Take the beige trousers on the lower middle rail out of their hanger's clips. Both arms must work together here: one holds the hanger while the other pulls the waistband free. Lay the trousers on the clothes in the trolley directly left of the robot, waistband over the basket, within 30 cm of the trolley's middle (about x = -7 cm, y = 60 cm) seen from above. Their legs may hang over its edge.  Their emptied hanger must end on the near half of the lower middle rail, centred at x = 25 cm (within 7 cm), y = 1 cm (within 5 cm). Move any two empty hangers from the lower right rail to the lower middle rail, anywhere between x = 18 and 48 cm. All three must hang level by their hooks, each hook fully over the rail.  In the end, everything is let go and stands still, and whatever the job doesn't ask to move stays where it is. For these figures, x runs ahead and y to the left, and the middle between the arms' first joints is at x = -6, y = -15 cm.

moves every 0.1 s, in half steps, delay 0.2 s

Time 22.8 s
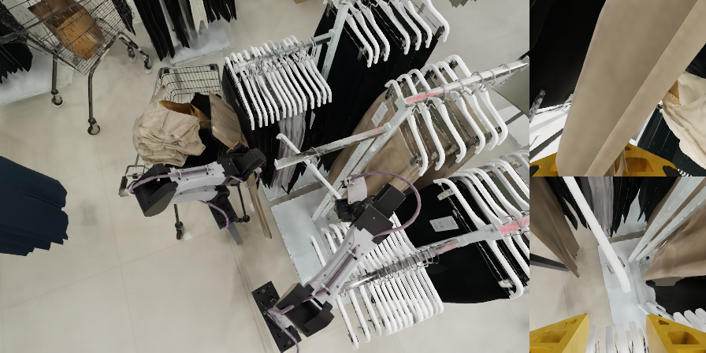C569 R562710309496585553599495514036 L470746380487549586424551460009

R503470419500560507500 L475456551513494477492
R501474421502560508500 L477442550515496471492
R499484441500544507500 L491450535513500477492
R498490447500540507500 L500430534517502475492
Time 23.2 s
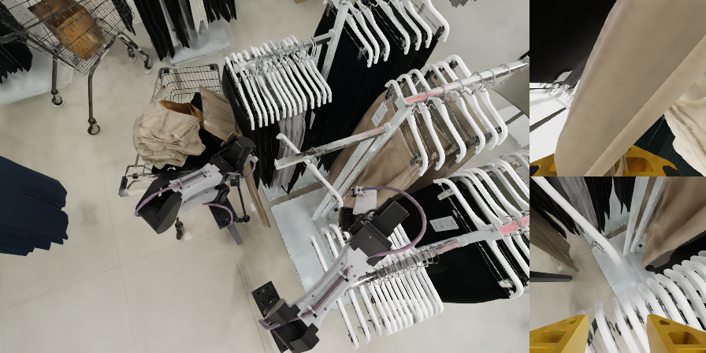C569 R564703298509584553599499485037 L464743388484546587432559457009

R496494449500536507500 L501404537521502470492
R495492443500540507500 L495376543526498467492
R495490455501530503500 L499388536528498471492
R495490455501530503500 L498388535527498472492
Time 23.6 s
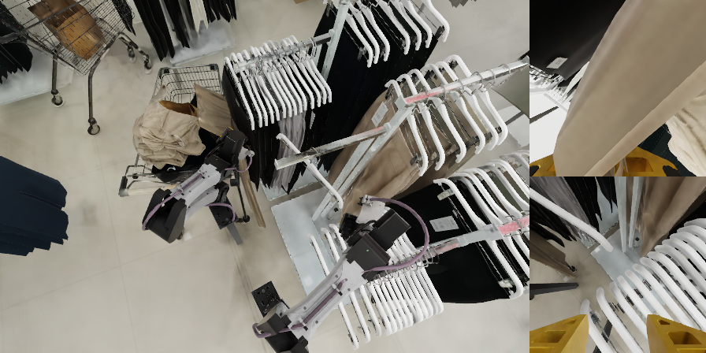C569 R564701291515584551594503467037 L460739391485547587438564455009

R495492451501534506500 L493388534525498471492
R496492446501538506500 L488372538527496468492
R495492455501530503500 L494386533527498472492
R495492455499530504500 L492386533527498472492
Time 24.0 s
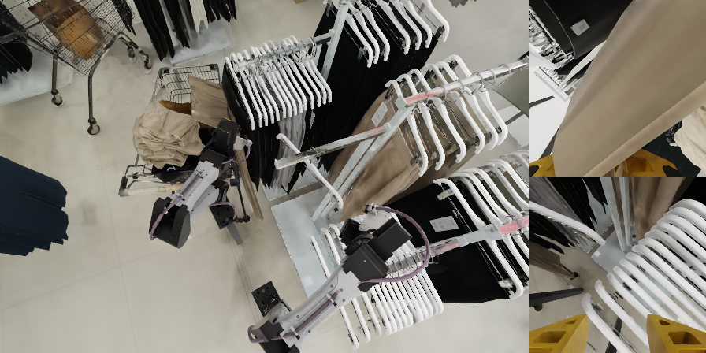C569 R564699285520584550589507454037 L457728395485543589445571456009

R495494451499534504500 L488390535524498473492
R498490447501538506500 L483376539528498471492
R496490456502530501500 L490390532527498472492
R496490453501530503500 L489392534525500474492
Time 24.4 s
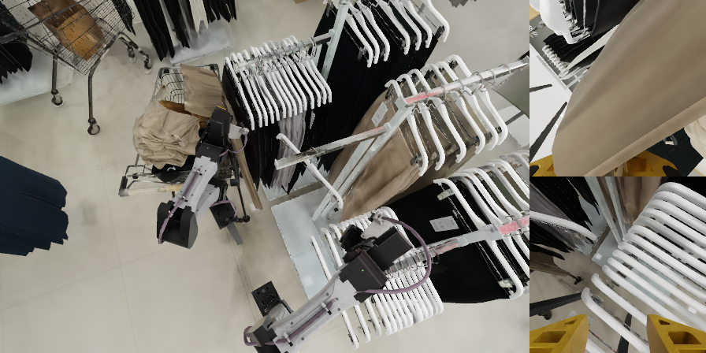C569 R564697280523584548581510442037 L454717400484539591453578458009

R497492452501532503500 L483384539527500475492
R498488447502538504500 L475376543527498475492
R496488456502530501500 L484388533528500478492
R496486456502532501500 L483386535526500479492
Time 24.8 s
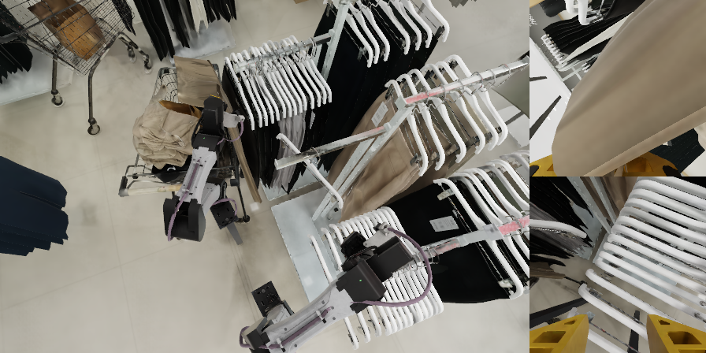C569 R564695274527585546572514432037 L449708405483538591461582459009

R497486454502532501500 L477388540526500479492
R498482450502536501500 L470378547526500479492
R497480459503530499500 L479390534527500482492
R498478460504530498500 L473388532529500483492
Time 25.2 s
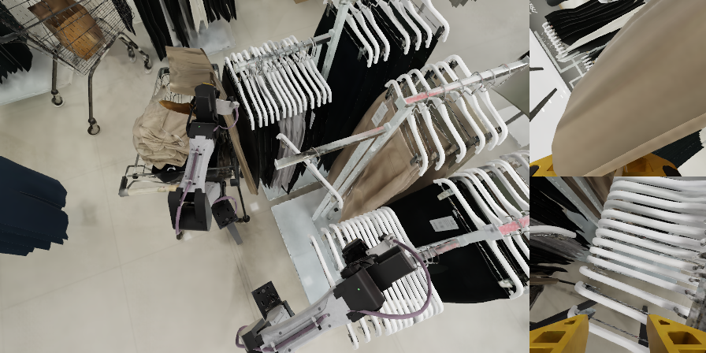C569 R564694268529586542561517422037 L444700412482536591467585459009

R500478458504534498500 L464388534529500483492
R497478454506536499500 L451384539528498481492
R498478464505530496500 L467394526527500485492
R498480464505530496500 L460398519527500485492
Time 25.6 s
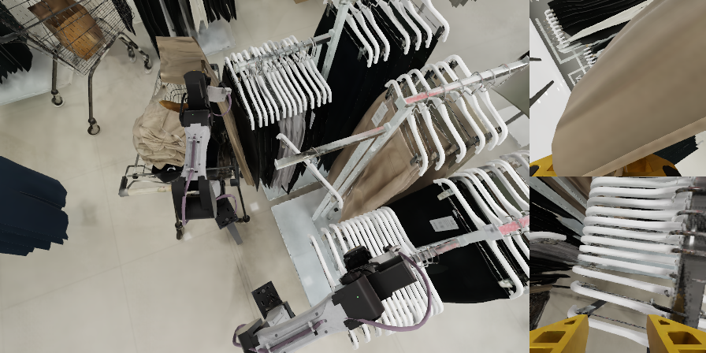C569 R564694263532586539548521415037 L438692418480535592474588461009

R496484463506532499500 L450404516527498485492
R497486459506536502500 L433404519526496484492
R497488466504530498500 L452410513525498488492
R497490469504530498500 L448416505527498489492
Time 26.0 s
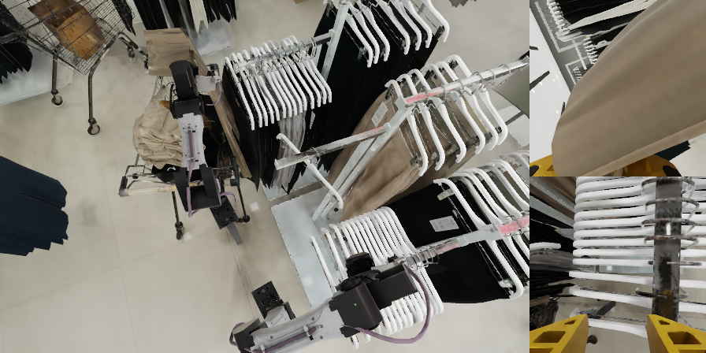C569 R564692259534586537535525410037 L428687422477533592481591462009

R495492465504532501500 L440422499526498491492
R496496461505536503500 L423426498525496488492
R494498467503528502500 L445424498526498494492
R493500468503528502500 L445424496527498497492
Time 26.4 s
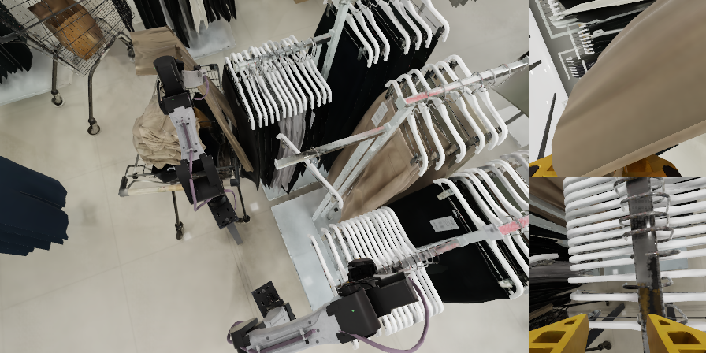C569 R564692255537586535522529407037 L417686424474534590489592462009

R492502465505530503500 L437424493527498497492
R493504461507534505500 L422430490525496495492
R492506470504528505500 L442430492524498497492
R488510472504528505500 L445438491524498497492
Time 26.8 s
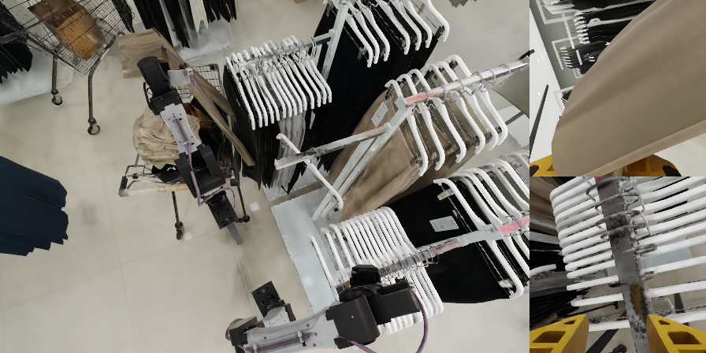C569 R564691251539586533508532406037 L405687423471534589496593463009

R489512470504530508500 L440444488524498497492
R489512463506534509500 L425452485524496497492
R489512470503528507500 L446450487521498498492
R489512470505530506494 L459464486521498498492
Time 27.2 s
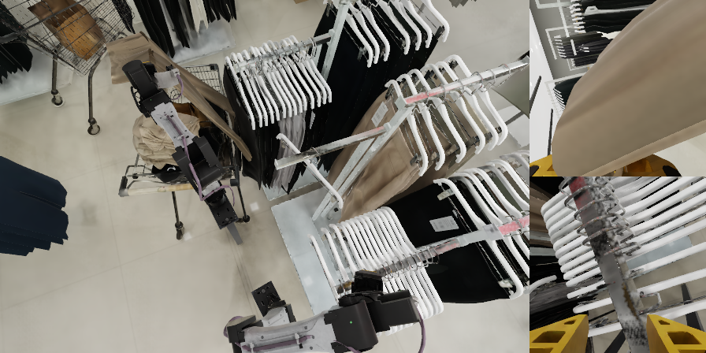C569 R564691248541586531496535406037 L396689422469534589501593464009

R488514465508536510494 L465480483521500495492
R488514465506534509500 L469488481518500495492
R488514465508536510500 L483524476512500489492
R487514462509540511500 L495544475509502487492
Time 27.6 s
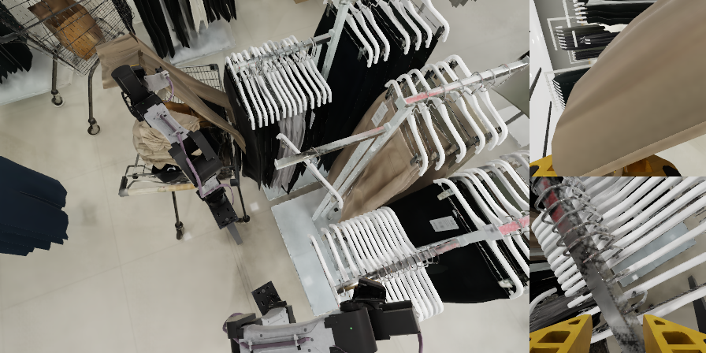C569 R564692243542587527478538410032 L386691420467532589506595468009

R487512469508534510500 L502534480511504488492
R487516469509536511500 L513536477509506487492
R487520466511538512500 L522542479509508487492
R487522469509532511500 L524532480511508488492
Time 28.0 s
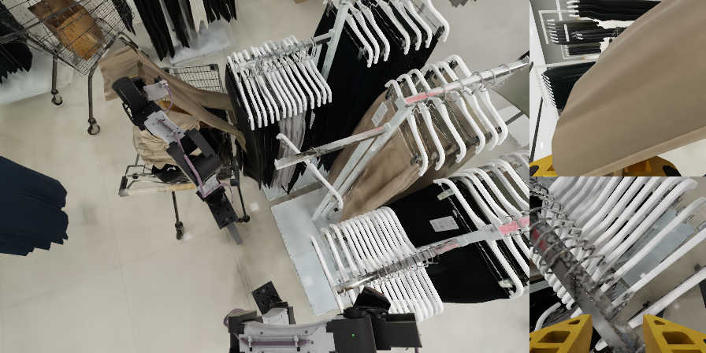C569 R564693238541588523461540417032 L384701416466534588511594468009

R486532471510532517494 L529538479509510487492
R487542469510534521494 L535542478510510485492
R488540475508528520500 L533528481511510488492
R491552474508528523500 L536536479509512487492
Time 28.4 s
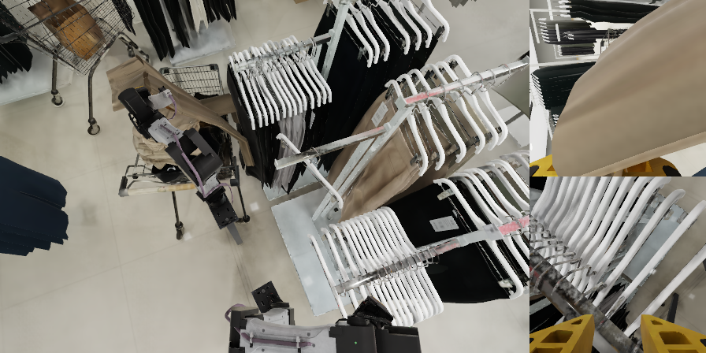C569 R564695233540590521444541428028 L386711413467536588516593468009

R489560470511530527500 L539548476509512484492
R490554476508526523500 L538544477507512486492
R491556474509526526500 L540556477505512482492
R489556473509526526500 L541558480505514482492
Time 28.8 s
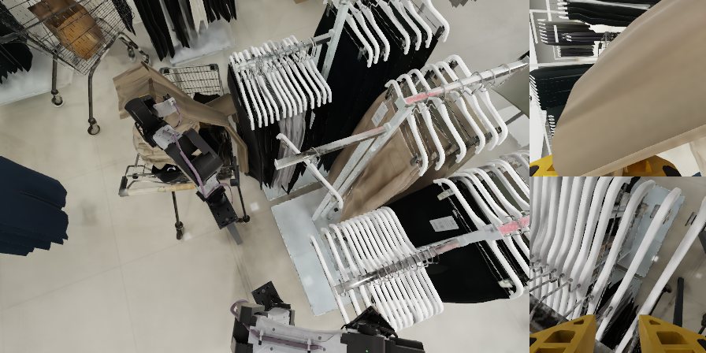C569 R564702228532593520429537440026 L388719411469535588518593469009

R490554476508524523500 L539552483506514485492
R488554479508522523500 L535548485504514483492
R489548480508520520500 L532540488504514483492
R491544482506520519500 L527528489506512487492
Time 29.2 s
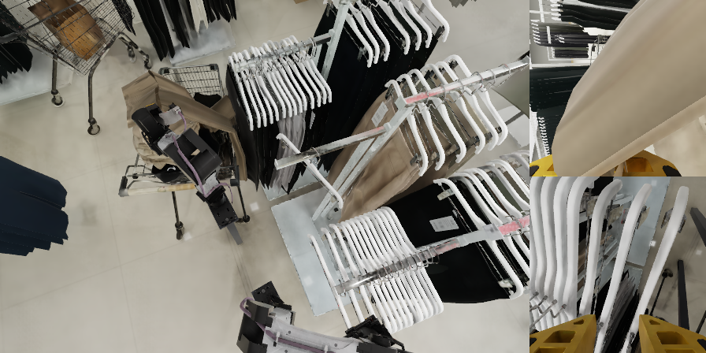C569 R563709224522595521418530451026 L391728408471537588522592469009

R491540484506518516500 L521516490507510490492
R492530490502514511500 L517510493508508491492
R491526492500510510500 L516504494508508491492
R491526492500510510500 L516502494506508492492
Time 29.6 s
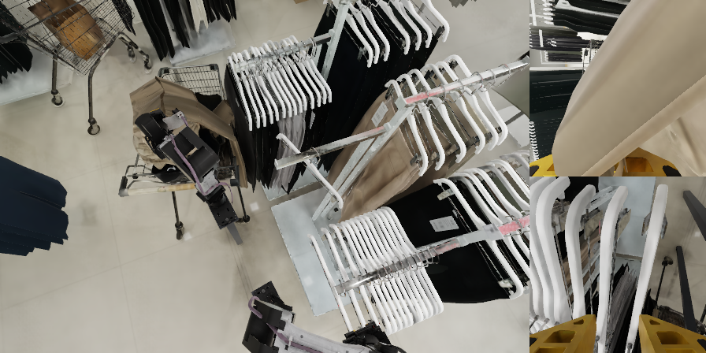C569 R563714221516596523412524459026 L393734407474539588525591467009

R491528492502510511500 L516500494506508492492
R491528492502510511500 L515500496506508492492
R491528492502510511500 L515500496506508492492
R490524493500510507500 L515498496505508493492
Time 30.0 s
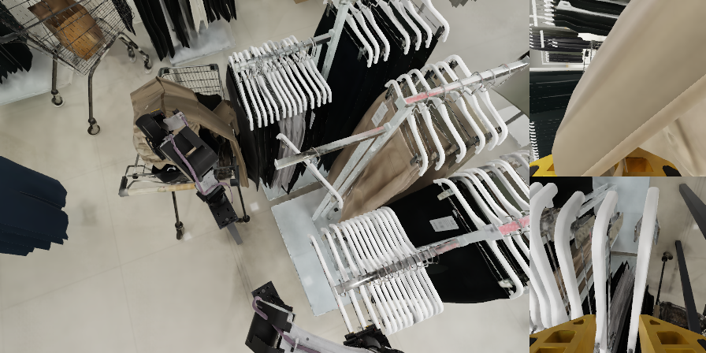C569 R563716219512596525409521464026 L394734406474538589525591468009

R491520496499506504500 L514498497503508495492
R491514499 L512496501503506495492
R491512499 L510496500502504497492
R493512500 L509496501
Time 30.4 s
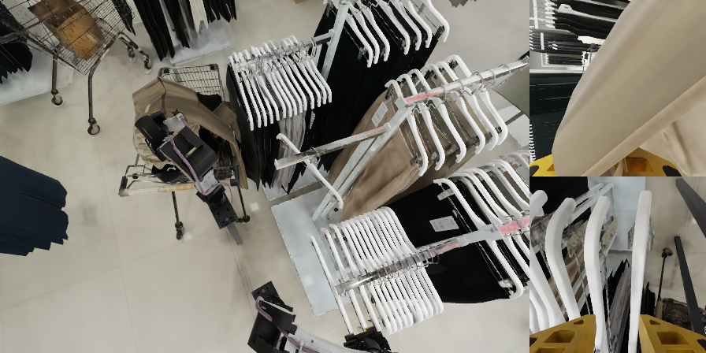C569 R563718218511596525407519467026 L394734406476538590527591469009

R491512499 L506496502
R493508500 L504496501
R494502498 L503496502
R497500498 L502496501
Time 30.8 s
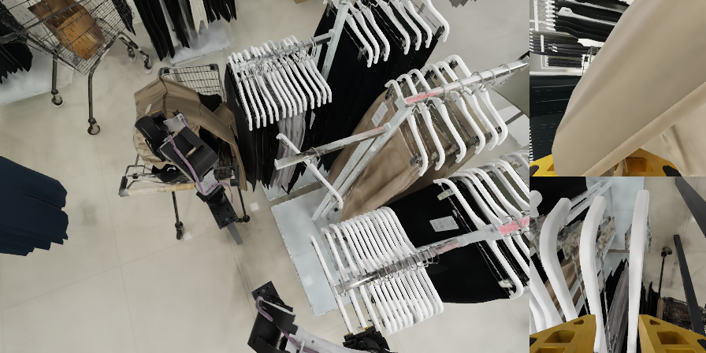C569 R563719219510596526407518468026 L395734406478537590528591469009

hold
hold
hold
hold
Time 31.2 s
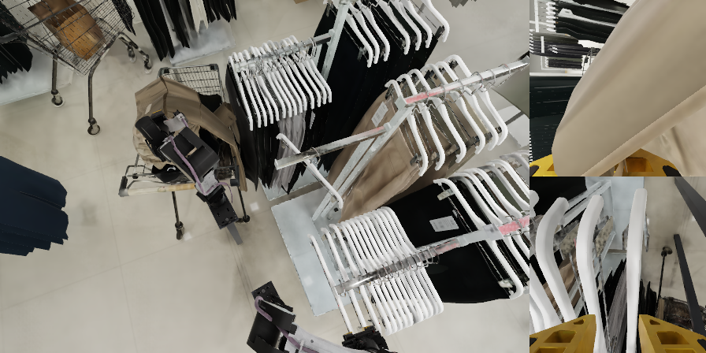C569 R562720219510596526407518469026 L396734406479537590528591469009

hold
hold
hold
hold
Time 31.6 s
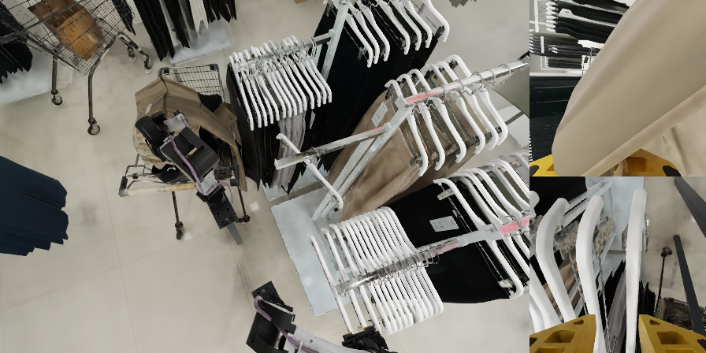C569 R562720219510596525407518468026 L396734406479537590528591469009

hold
hold
hold
hold
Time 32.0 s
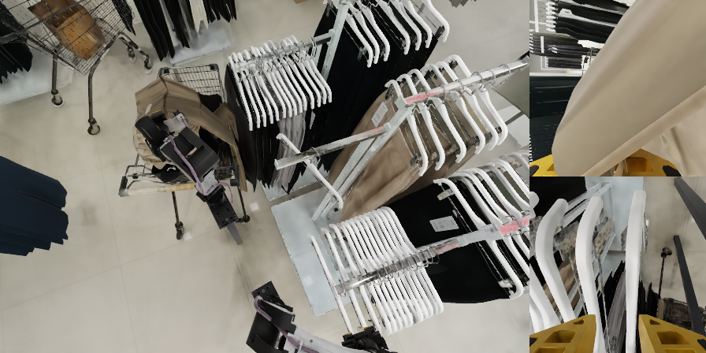C569 R562720218510596525407518468026 L396734406479537590528591469009

hold
hold
hold
hold
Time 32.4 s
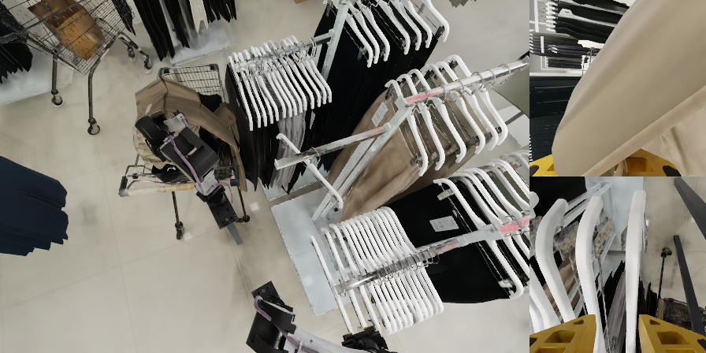C569 R562720218510596525407518468026 L396734406479537590528591469009

hold
hold
hold
hold
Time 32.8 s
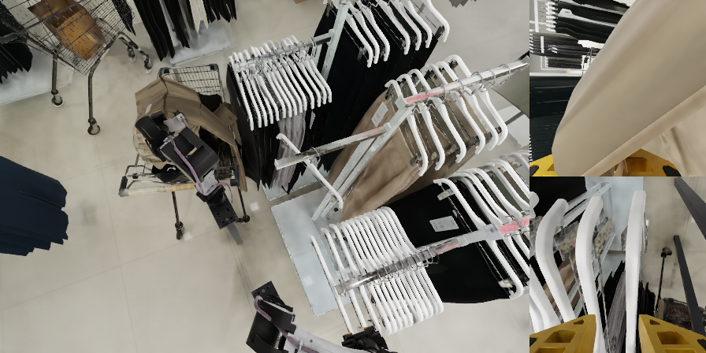C569 R562720218510596525407518468026 L396734406479537590528591469009

hold
hold
hold
hold
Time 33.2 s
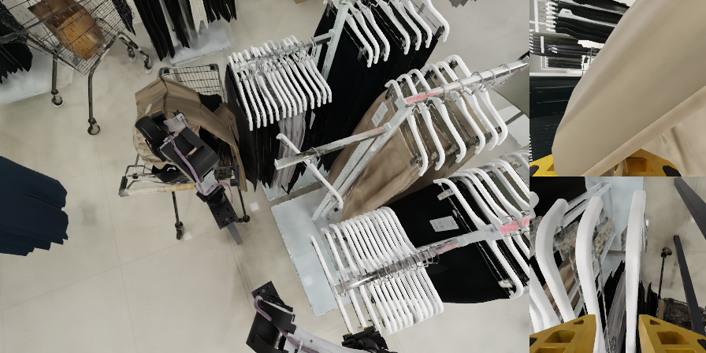C569 R562720218510596525407518468026 L396734406479537590528591469009

hold
hold
hold
hold
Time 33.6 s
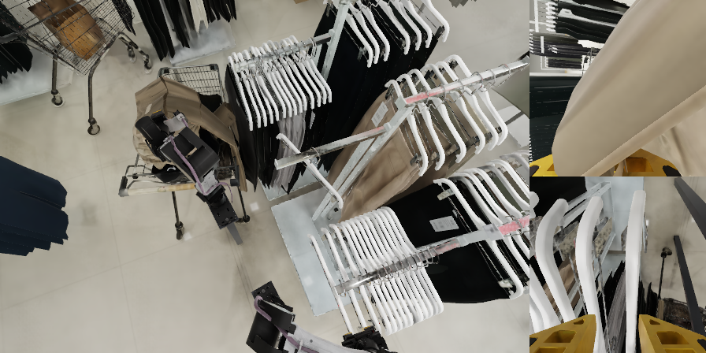C569 R562720218510596525407518468026 L396734406479537590528591469009

hold
hold
hold
hold
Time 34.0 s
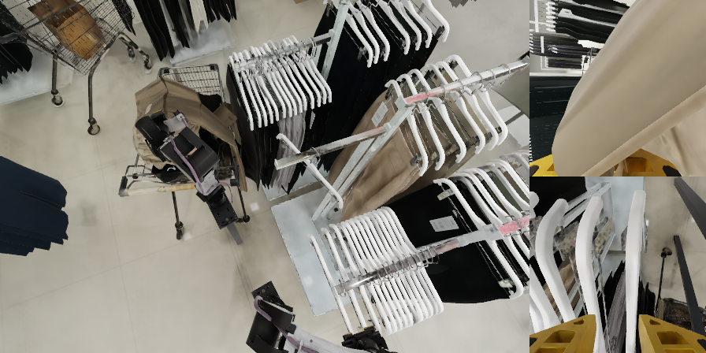C569 R562720218510596525407518468026 L396734406479537590528591469009

hold
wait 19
R495512504503498507500 L498492503
R493522507504496512500 L497486505
R489536509506492519500 L497488505
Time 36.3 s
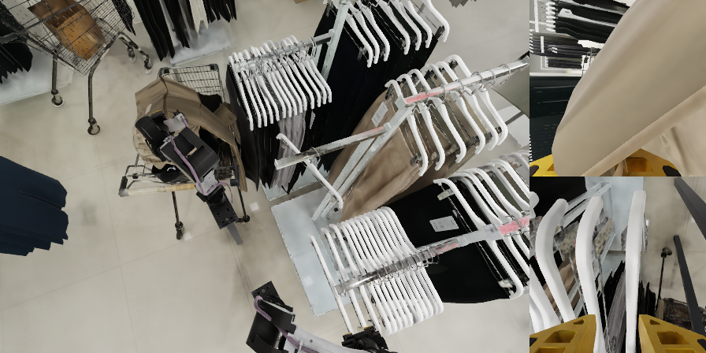C569 R562720218510596525407518468026 L396734406479537590528591469009

R489546509507492525500 L496490502
R490552510509492528500 L502486487499500502516
R493550507509494528500 L505480472494500501516
R495544504509494526500 L510478461492502502512
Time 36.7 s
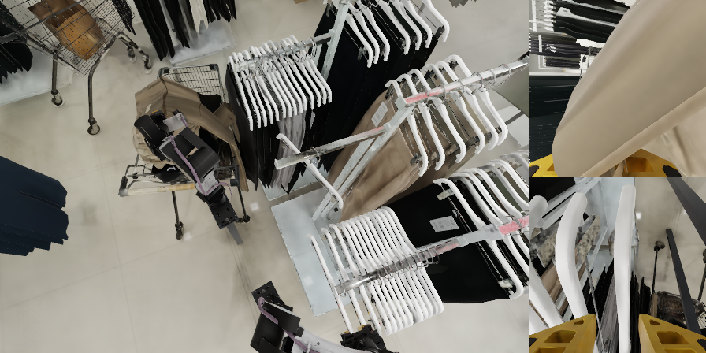C569 R561725219502596528406511468026 L395734406479538590529590468010

R497540505507496525500 L510486454488502499500
R497526505506496516500 L513488453488504499500
R495516504502496511500 L516484455491508499500
R496508502501496506500 L515472457496510499500
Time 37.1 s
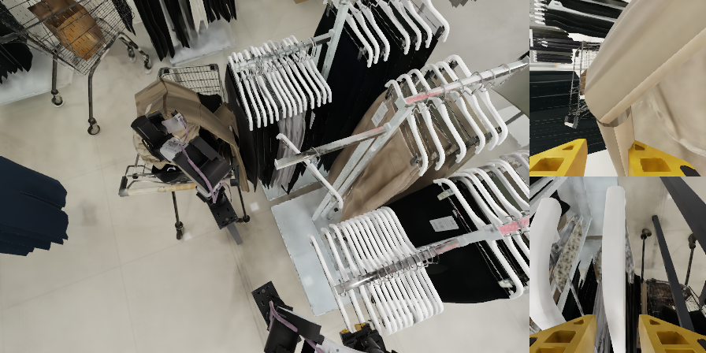C569 R560731220490594532406501467026 L396730399477544587531588463023

R498508503501496506500 L514464456497510501500
R497508505501496506500 L512452458502510501500
R497508505501496506500 L513448460503510502500
R496506502 L512466476504512501500
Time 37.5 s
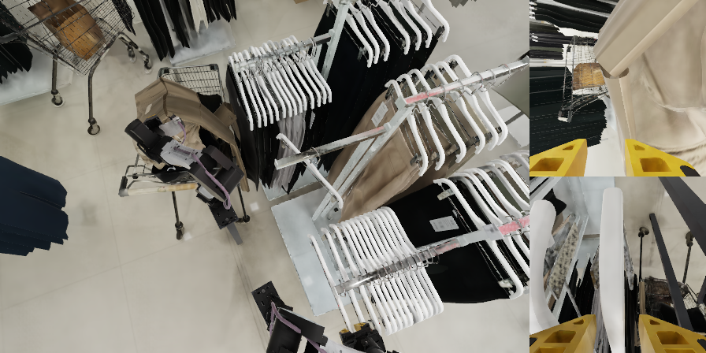C569 R560731220489594532406500467026 L397725391476549584533585459023

R497504501 L511472481504512501500
L514482480502512497500
L513482482502510497500
R500500500500500500473 L510486492504510498500
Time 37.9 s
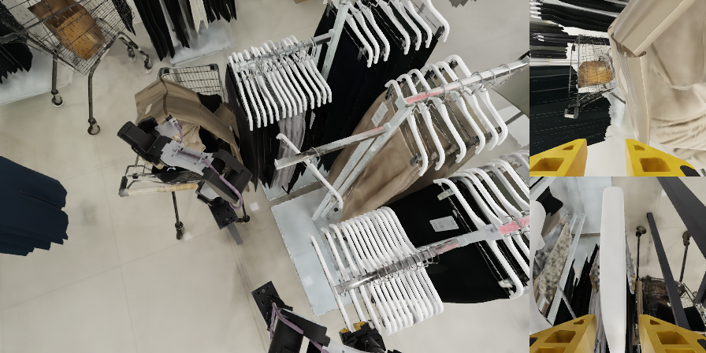C569 R560732220487594532406499465026 L397716385476548584531586459023

R500500500500500500473 L510498500505510496500
R500500500500500500489 L510508502503510495500
R500500500500500500489 L510512502503508492500
R500500500500500500488 L510512502503508492500
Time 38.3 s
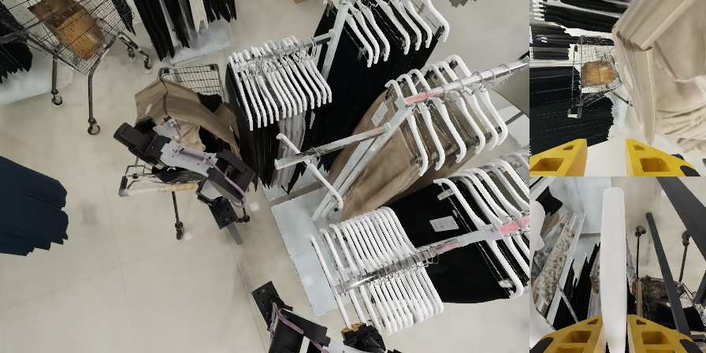C569 R560732220487594532406498465012 L397713383476548585529587459023

R499492504 L510514502503506492500
R498484506 L509514501502506494500
R499478509 L506516502500504493500
R502480504 L504516501499502494500
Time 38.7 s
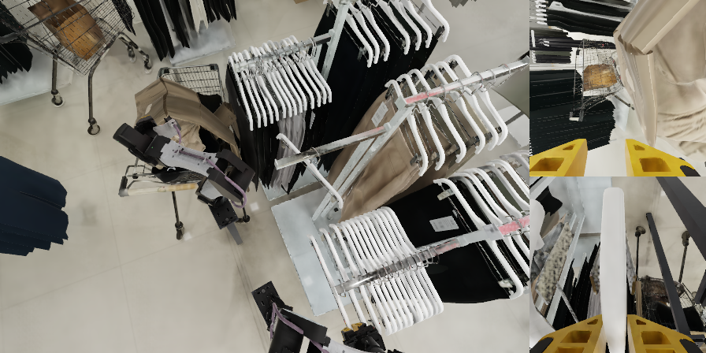C569 R560732220486594532407498465012 L398712383478546586528587460023

R507476505501504496490 L503514499
R509470504500504493490 L504512498
R511466505500504493490 L504512498
R513464506500504490490 L504510498
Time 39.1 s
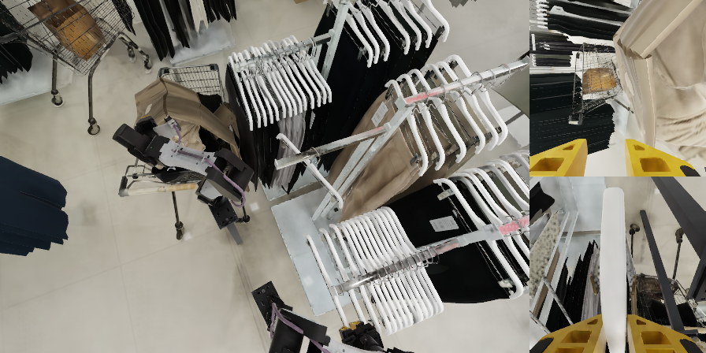C569 R558732221482593532407495463012 L398713383480546586529587460023

R514468505500506490490 L501506498
R512472504500506490490
R513474502500506490490
R513474502500504490490
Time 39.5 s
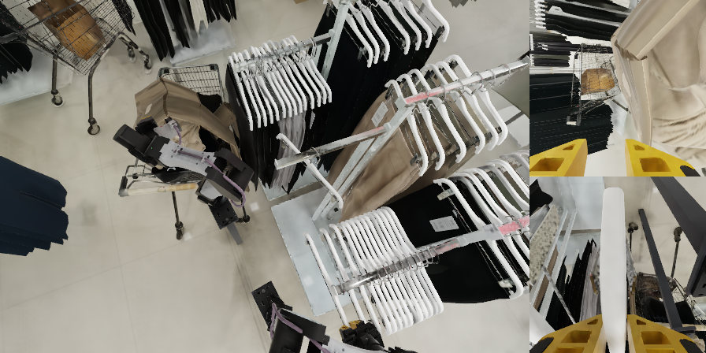C569 R558730221482593532407494463012 L398714383480547586529587460023

R513474502500504490490
R513476502500504490490
R509482504500504493490
R505488503502504494490
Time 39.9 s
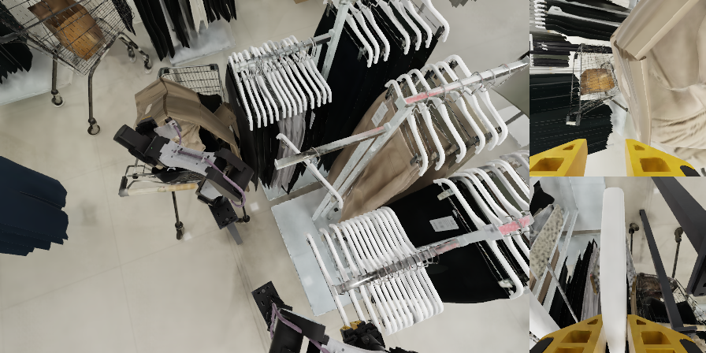C569 R558729221482593532407495463012 L398714383480547586530587460023

R502492504
R502496504
hold
hold
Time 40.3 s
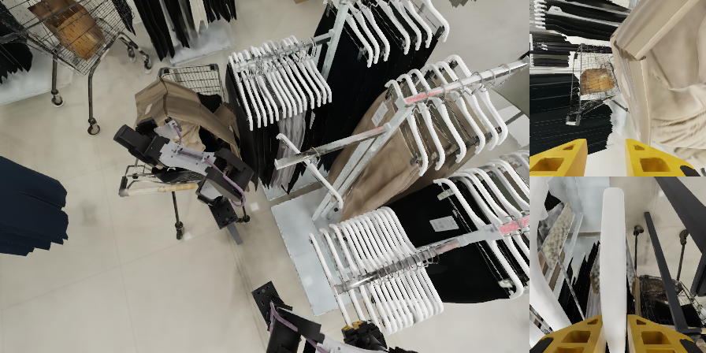C569 R559727222486594531406498465012 L398714383480547586530587460023

hold
hold
hold
hold
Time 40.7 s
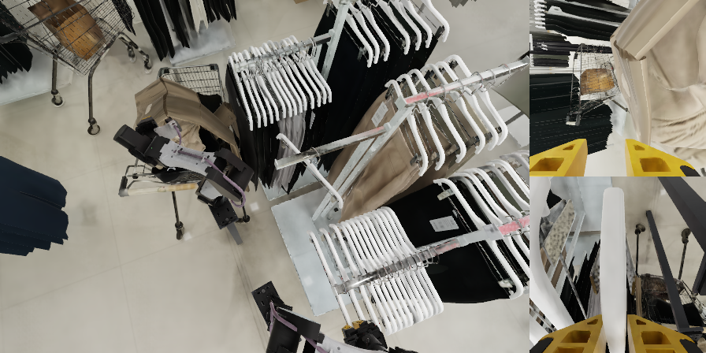C569 R559727222486594532406498465012 L398714383480547586530587460023

hold
hold
hold
hold
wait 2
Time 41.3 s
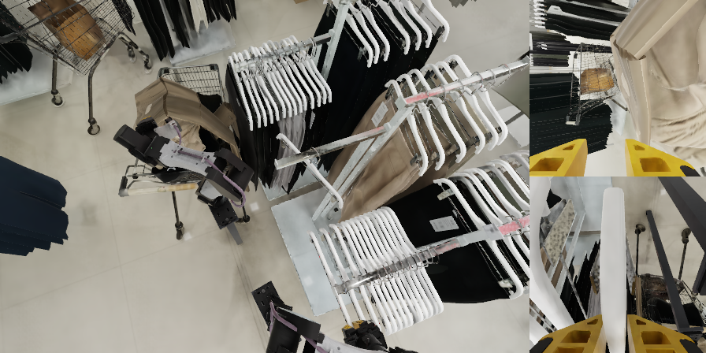C569 R559727222486594532406498465012 L398714383480547586530587460023

hold
hold
hold
hold
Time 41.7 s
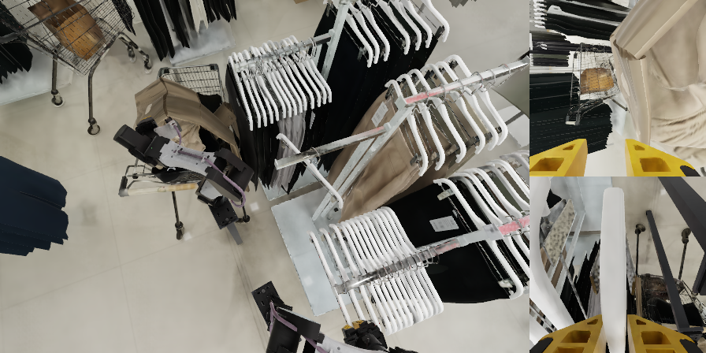C569 R559727222486594532406498465012 L398714383480547586530587460023

hold
hold
hold
hold
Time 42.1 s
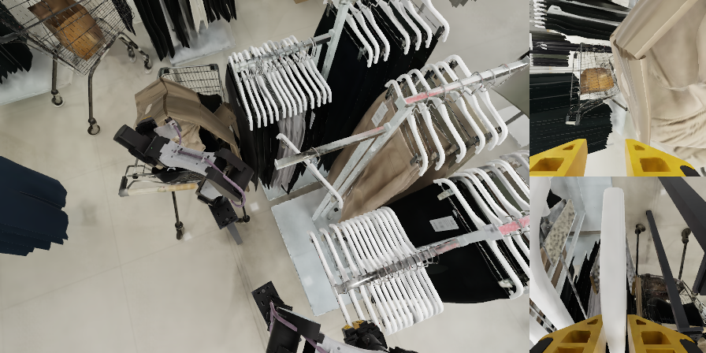C569 R559727222486594532406498465012 L398714383480547586530587460023

hold
hold
hold
hold
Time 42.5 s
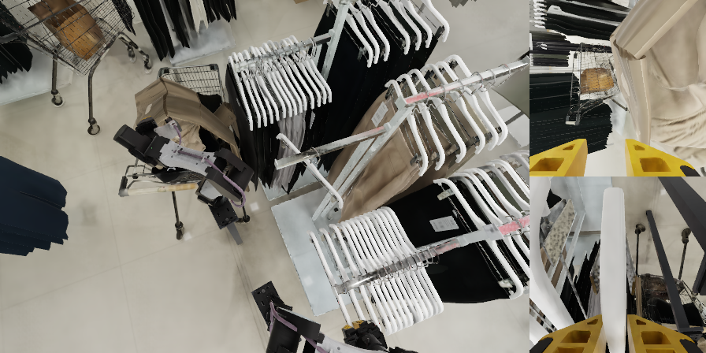C569 R559727222486594532406498465012 L398714383480547586530587460023

hold
hold
hold
hold
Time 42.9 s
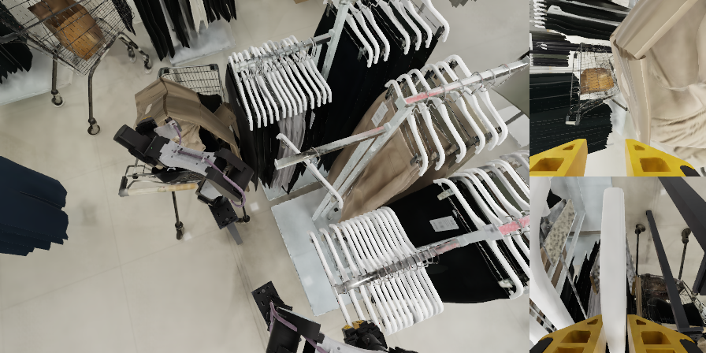C569 R559727222486594532406498465012 L398714383480547586530587460023

hold
hold
hold
hold
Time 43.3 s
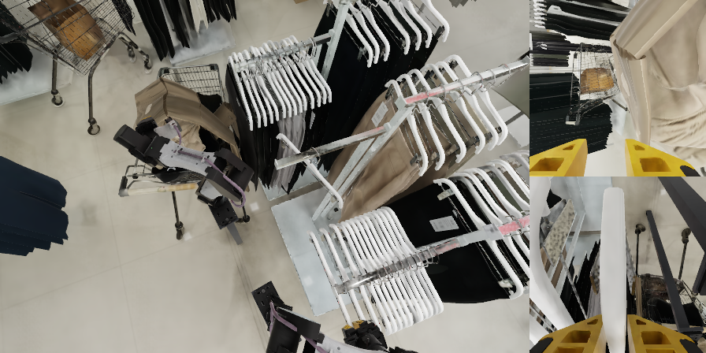C569 R559727222486594532406498465012 L398714383480547586530587460023

hold
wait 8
R483500493503500492490
R466498486507502483490
R442506489510500475490
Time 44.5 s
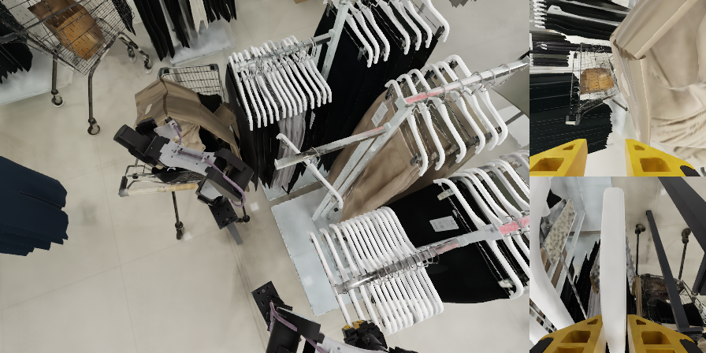C569 R559727222487594532406499465012 L398714383480547586530587460023

R431516498514496473490
R437536527516488480490
R450550551516482487490
R467548555515482493490
